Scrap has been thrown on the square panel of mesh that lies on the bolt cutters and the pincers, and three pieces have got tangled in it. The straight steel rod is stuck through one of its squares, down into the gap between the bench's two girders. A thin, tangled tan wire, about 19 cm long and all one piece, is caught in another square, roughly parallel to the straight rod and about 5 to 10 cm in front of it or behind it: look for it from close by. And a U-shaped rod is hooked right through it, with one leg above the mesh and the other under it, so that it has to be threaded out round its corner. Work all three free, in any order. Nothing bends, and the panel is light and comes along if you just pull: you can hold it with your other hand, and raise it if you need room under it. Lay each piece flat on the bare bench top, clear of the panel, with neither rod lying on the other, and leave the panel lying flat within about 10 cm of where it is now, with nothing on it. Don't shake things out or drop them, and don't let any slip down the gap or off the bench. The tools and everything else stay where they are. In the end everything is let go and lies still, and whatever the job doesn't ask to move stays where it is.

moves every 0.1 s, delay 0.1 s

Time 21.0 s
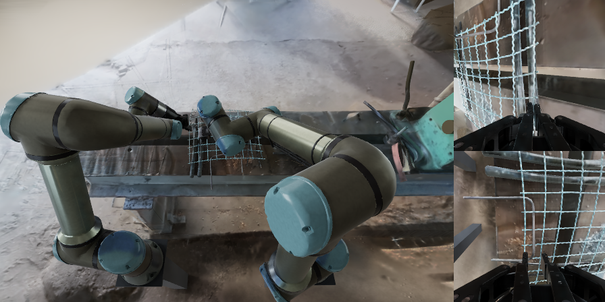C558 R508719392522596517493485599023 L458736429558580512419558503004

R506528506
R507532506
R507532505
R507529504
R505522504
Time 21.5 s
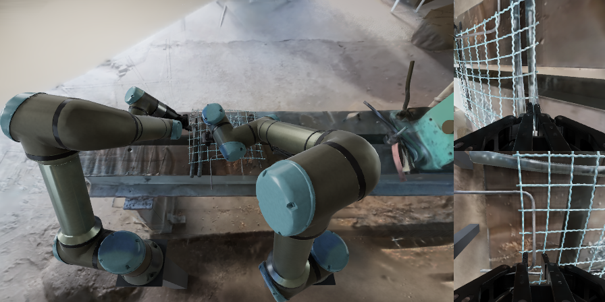C558 R510732394522596517493485599023 L458736429558580512419558503004

R504518503
R502509502
R501504500
hold
hold
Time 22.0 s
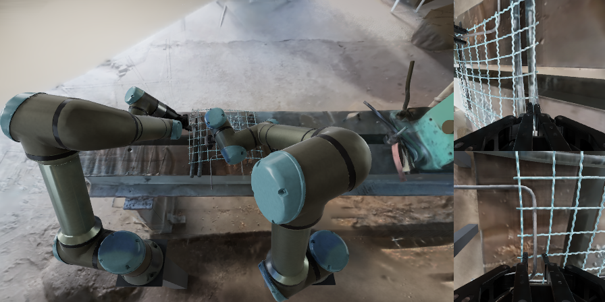C558 R512737395522596516493485599023 L458736429558580512419558503004

hold
R500500500500499500477
R500501500500499500477
R500501500500500500479
R500500500500501500494
R500500500500500500494
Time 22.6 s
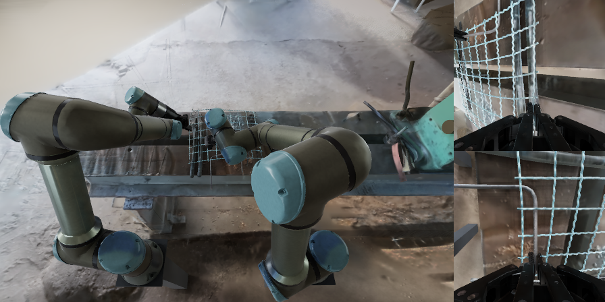C558 R512737395522596517493485599006 L458736429558580512419558503004

R500500500500500500494
hold
hold
hold
hold
